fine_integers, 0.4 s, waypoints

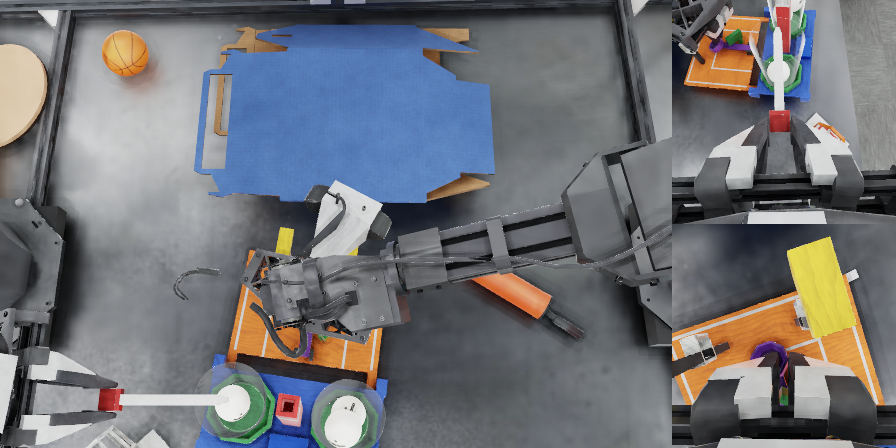R -34 27 43, 16 -9 -98, -45 -89 0, 6. L -158 235 169, 0 -70 -72, -100 0 0, 20. Camera -173 -7 781, 30 2 -95, 0 -100 -2
-3382,2681,4264,29987,-7185,2762,587,-15818,23513,16879,17656,-17662,7151,2016

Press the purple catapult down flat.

-3190,2734,4137,29976,-7067,2939,0,-15823,23507,16890,17636,-17664,7137,732
